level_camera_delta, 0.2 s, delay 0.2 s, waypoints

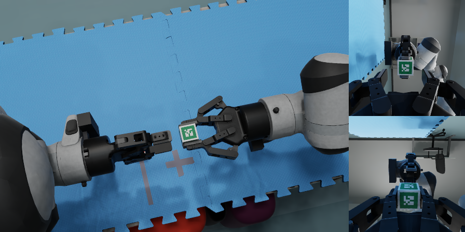R 31 717 216, -98 0 -21, 21 1 -98, 30. L -19 716 201, 98 0 22, 0 -100 1, 60. Camera 925, 0 94 34, 100 0 0

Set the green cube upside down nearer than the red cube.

R500500497500499499470 L500500502501500500501
